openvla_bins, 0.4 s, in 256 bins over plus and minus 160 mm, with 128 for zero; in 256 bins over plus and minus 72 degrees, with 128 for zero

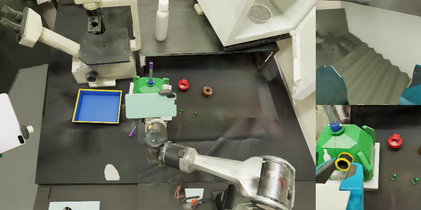R -14 -4 801, 1 -44 90, 100 6 2, 26. L -530 81 690, -40 -3 92, 20 97 12, 25. Camera 846, 5 -45 -89

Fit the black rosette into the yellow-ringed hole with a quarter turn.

128 127 131 128 128 128 39 128 128 128 128 128 128 49
